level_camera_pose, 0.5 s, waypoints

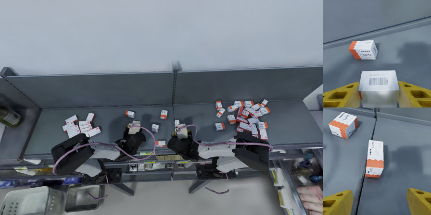R 101 895 390, -7 54 84, 97 -15 17, 57. L -174 885 427, -6 39 92, 98 22 -2, 37. Camera 953, -1 84 54, 100 1 0
R525724347493554584597485517057 L457721357494539592598522498037

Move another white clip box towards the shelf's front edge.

R522722351489549587599501512057 L460721358494519598600500506000
